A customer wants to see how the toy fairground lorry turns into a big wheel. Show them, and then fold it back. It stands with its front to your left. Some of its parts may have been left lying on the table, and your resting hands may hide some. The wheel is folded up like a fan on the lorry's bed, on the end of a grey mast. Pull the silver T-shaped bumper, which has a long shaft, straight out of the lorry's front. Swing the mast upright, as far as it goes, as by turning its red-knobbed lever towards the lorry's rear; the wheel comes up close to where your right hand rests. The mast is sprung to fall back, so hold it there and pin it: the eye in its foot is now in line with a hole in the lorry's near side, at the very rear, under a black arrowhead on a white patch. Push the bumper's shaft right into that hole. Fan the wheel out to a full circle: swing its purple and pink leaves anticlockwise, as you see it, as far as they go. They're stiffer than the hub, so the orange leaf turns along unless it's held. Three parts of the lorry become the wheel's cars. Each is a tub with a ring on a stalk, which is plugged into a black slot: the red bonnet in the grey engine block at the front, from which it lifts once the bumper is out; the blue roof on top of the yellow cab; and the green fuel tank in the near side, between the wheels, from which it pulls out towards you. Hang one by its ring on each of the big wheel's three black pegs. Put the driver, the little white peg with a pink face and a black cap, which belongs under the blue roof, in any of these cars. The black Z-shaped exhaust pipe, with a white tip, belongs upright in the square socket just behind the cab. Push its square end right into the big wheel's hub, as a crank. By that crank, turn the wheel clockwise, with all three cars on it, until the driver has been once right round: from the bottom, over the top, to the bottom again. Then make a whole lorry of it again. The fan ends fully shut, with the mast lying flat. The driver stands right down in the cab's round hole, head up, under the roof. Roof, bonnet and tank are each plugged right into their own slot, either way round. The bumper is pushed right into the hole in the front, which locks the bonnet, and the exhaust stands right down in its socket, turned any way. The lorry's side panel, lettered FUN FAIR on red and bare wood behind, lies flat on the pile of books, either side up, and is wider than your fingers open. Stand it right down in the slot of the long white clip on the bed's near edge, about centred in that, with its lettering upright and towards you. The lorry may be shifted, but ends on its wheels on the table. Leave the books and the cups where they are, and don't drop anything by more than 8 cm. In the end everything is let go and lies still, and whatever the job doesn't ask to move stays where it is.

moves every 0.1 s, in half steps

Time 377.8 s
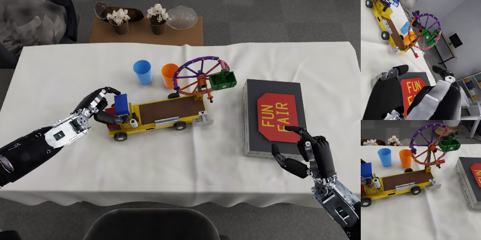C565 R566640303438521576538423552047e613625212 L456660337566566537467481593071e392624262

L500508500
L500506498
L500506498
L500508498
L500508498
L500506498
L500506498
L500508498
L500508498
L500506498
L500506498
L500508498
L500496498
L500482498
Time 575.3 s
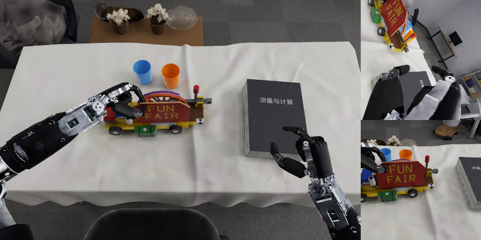C565 R565640304440522577539424552043e605644207 L476649331577564504495499600005e400625269

L502508500
L502510500
L502510498
L502510498
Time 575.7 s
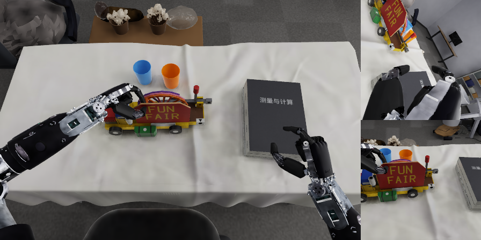C565 R565640304440522577539424552043e605644207 L476650331577564504495499600005e400626269

L500512498
L500512498
L502510500
L502506500
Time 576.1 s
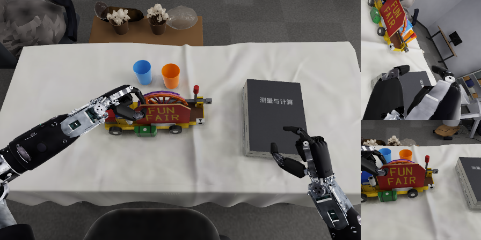C565 R565640304440522577539424552043e605644207 L477652331577564504495499600005e400626269

L502504500
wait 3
L500506498
L500508498
L500510498
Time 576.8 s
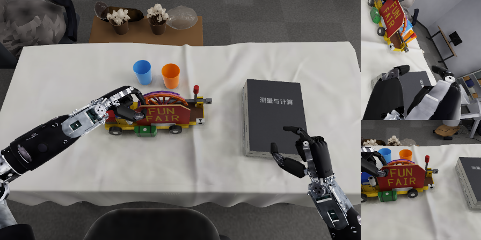C565 R565640304440522577539424552043e605644207 L476653331577564504495499600005e400627269

L502508500
L502510500
L500510500
L500508500
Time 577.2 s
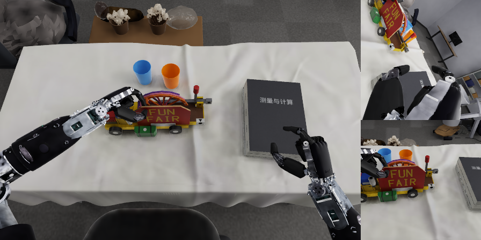C565 R565640304440522577539424552043e605644207 L477654331577563504495499600005e400628269

L500506498
L500506498
L500506498
L500506498
L500506498
L500506498
L500506498
L500506498
L500506498
L500506498
L500506498
L500506498
L500506498
L500506498498500500522
L500506498498500500522
L500506498498500500511
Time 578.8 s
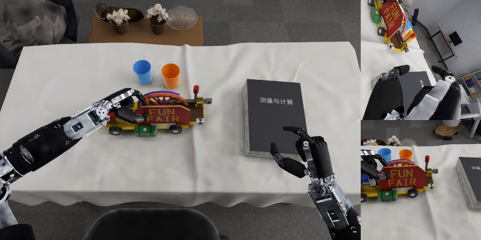C565 R565640304440522577539424552043e605644207 L477656330577564504495499600015e400628269

L500498502500500500505
hold
hold
hold
L490490499
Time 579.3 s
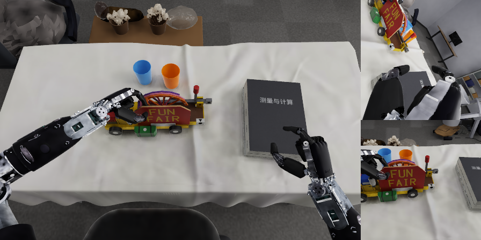C565 R565640304440522577539424552043e605644207 L476655330577564504495500600016e400628269

L482484498
L478480499
L484484500
L482484498503498496506
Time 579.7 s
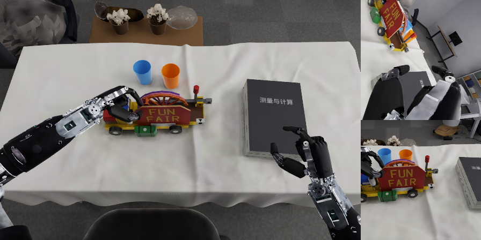C565 R565640304440522577539424552043e605644207 L473652330577563504495499600016e397626267

L479484497505496493506
L475486497505496493505
L475486497503498494500
L482490498
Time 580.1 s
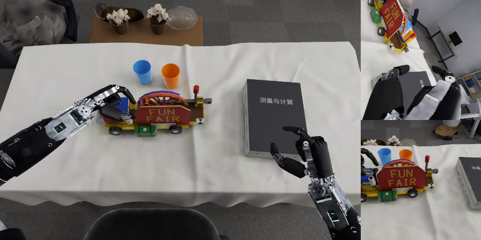C565 R565640304440522577539424552043e605644207 L468649330580560508493497600018e394625264

L481492496503496496509
L477492491507496491509
L470494490509494489506
L471496492507494489500
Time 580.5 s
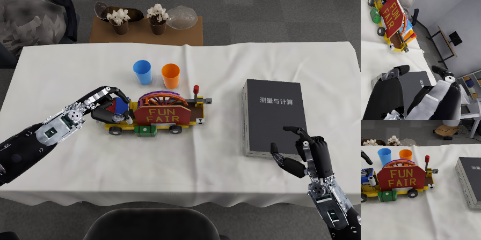C565 R565640304440522577539424552043e605644207 L463647328583554513489492599023e391625260

L473496492507496489500
L479496493505496493500
L479498491505496493509
L476498487507496489509
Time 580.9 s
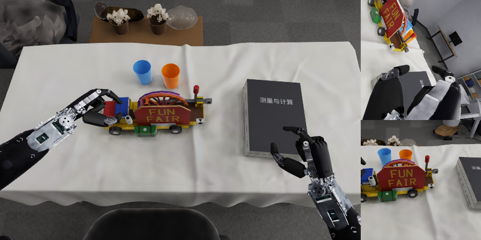C565 R565640304440522577539424552043e605644207 L459646327586548518486488598027e388624255

L472502486507494489507
L472502486507494491500
L472502488507496491500
L479502491505498493500
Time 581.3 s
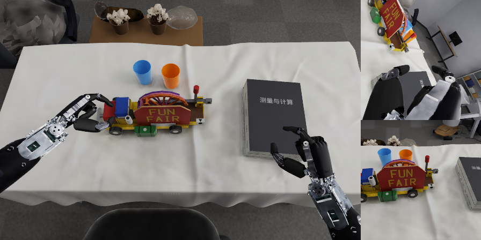C565 R565640304440522577539424552043e605644207 L454646324588541523482484597029e385624250

L480504489505496493508
L478502485507496491508
L474504483507496491506
L474504485507494491500
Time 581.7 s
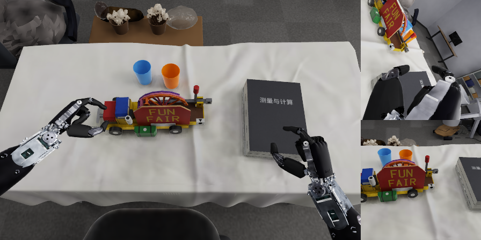C565 R565640304440522577539424552043e605644207 L449647321590534527479480596034e383622245

L476506485507494489500
L480506487505496491500
L478506485505498493509
L476502483507496491509
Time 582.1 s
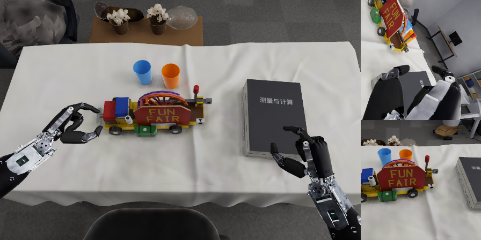C565 R565640304440522577539424552043e605644207 L445647318591526531475477594038e381621241

L476506483507496491506
L476506483507496491500
L476506483507496491500
L478506483505496493500
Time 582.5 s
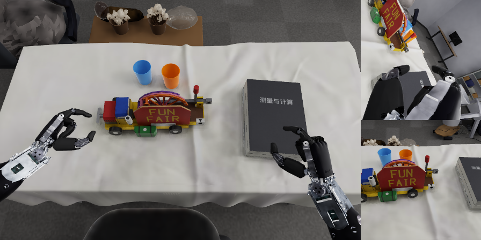C565 R565640304440522577539424552043e605644207 L440648315592518535470474592039e380619238

L478506483505496493508
L476504483507496493508
L475506481507496493506
L477506481507496493500
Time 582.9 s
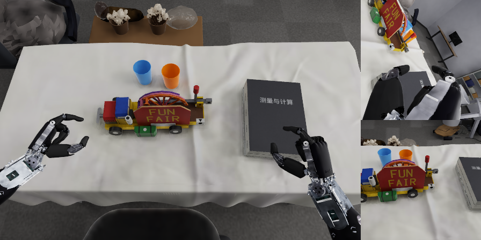C565 R565640304440522577539424552043e605644207 L435649312592510538466470589043e379617235

L477506481507496493500
L475506481507496491500
L484506488503498496500
L484504488503496496500
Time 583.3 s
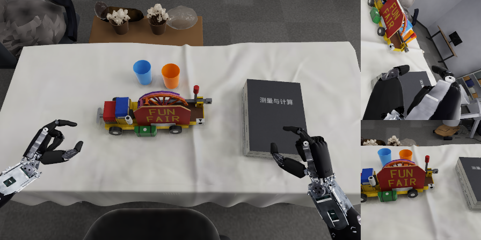C565 R565640304440522577539424552043e605644207 L431649309591504540463468587043e379616233

L478500485505496493500
L478502483505496495500
L478502485505496495500
L480502485505498495500
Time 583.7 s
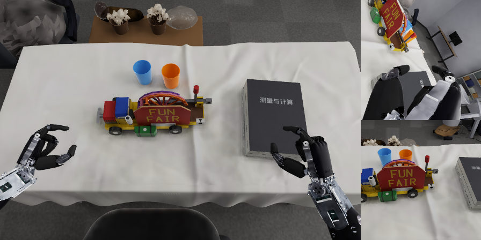C565 R565640304440522577539424552043e605644207 L427649305591498542459466585043e379614231

L482502486505498495500
L484500488503496496500
L487500490504496497500
L489502491
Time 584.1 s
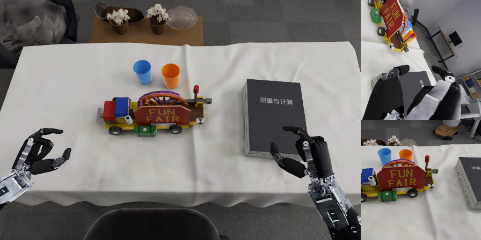C565 R565640304440522577539424552043e605644207 L424649303590494544457464583043e379613230

L489500491504498497500
L489498493
L491498493502498498500
L491498493
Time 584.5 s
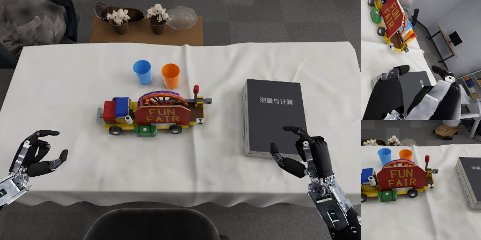C565 R565640304440522577539424552043e605644207 L422648302589492545455463581043e379612229

L491498493502500498500e499504490
L493498493504500497500e498506488
L493502493
L493500493502498498500
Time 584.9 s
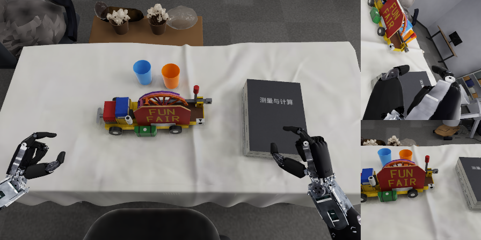C565 R565640304440522577539424552043e605644207 L421648301589490545455462581043e378612228

L491496495
L493496495502498500500
L493498495504498497500
L493498493
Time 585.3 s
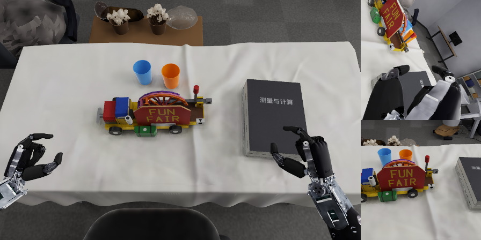C565 R565640304440522577539424552043e605644207 L419647300588488546453461579043e379611227

L491498495
L494498497502498500500
L496500499e499506490
Le499508492
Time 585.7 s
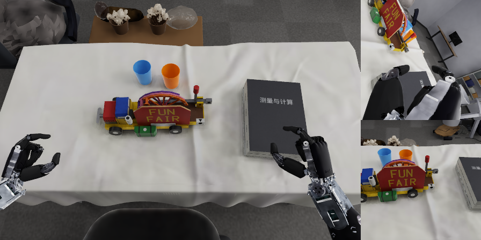C565 R565640304440522577539424552044e605644207 L418647299588487546453460578043e378611227

L499504496
L500500498
hold
hold
